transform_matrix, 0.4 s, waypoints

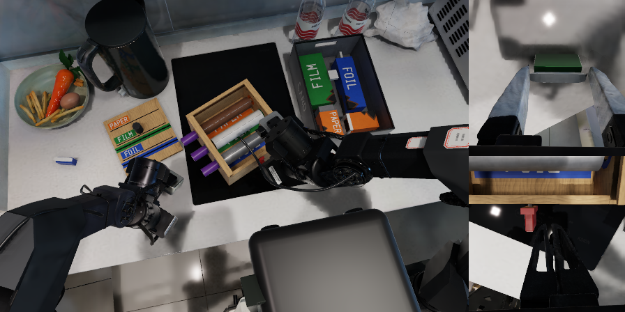R 319 -97 115, 41 16 -90, 35 -94 0, 0. L 271 196 28, 1 -1 -100, -72 -70 0, 46. Camera 162 40 743, 29 -7 -96, -24 -97 0
right matrix: 0.843 0.349 0.409 0.319 0.312 -0.937 0.157 -0.097 0.438 -0.005 -0.899 0.115; gripper: 0.000
left matrix: 0.695 -0.719 0.010 0.271 -0.719 -0.695 -0.006 0.196 0.011 -0.003 -1.000 0.028; gripper: 0.046

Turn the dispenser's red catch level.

right matrix: 0.843 0.352 0.408 0.317 0.315 -0.936 0.158 -0.097 0.437 -0.005 -0.899 0.114
left gripper: 0.001
